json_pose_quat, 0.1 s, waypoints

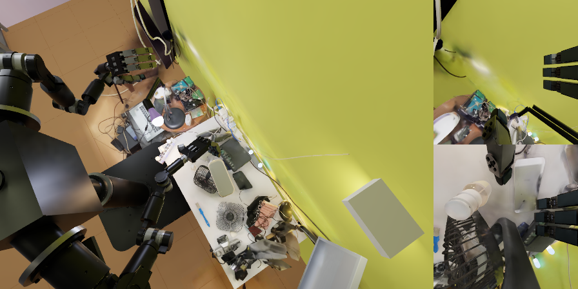R 436 -69 44, -11 -52 -85, -95 32 -7, 86, tips -111 -52 139, -139 -148 133, -114 -168 136, -89 -188 129. L 416 444 295, 78 2 -63, 63 -1 78, 114, tips -112 41 144, -161 174 130, -136 197 129, -109 216 121. Camera 393 -329 1278, 13 22 -97, 85 -52 0
{"right": {"position": [0.436, -0.069, 0.044], "rotation": [0.203, 0.554, -0.785, 0.187], "gripper": 0.086, "thumb": [-0.111, -0.052, 0.139], "index": [-0.139, -0.148, 0.133], "middle": [-0.114, -0.168, 0.136], "ring": [-0.089, -0.188, 0.129]}, "left": {"position": [0.416, 0.444, 0.295], "rotation": [0.296, 0.638, 0.639, 0.311], "gripper": 0.114, "thumb": [-0.112, 0.041, 0.144], "index": [-0.161, 0.174, 0.130], "middle": [-0.136, 0.197, 0.129], "ring": [-0.109, 0.216, 0.121]}}

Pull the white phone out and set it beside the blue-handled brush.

{"right": {"position": [0.447, -0.063, 0.036], "rotation": [0.140, 0.634, -0.736, 0.190], "thumb": [-0.110, -0.052, 0.139], "index": [-0.139, -0.147, 0.132], "ring": [-0.089, -0.187, 0.129]}, "left": {"position": [0.417, 0.443, 0.297], "middle": [-0.135, 0.196, 0.130], "ring": [-0.109, 0.215, 0.122]}}
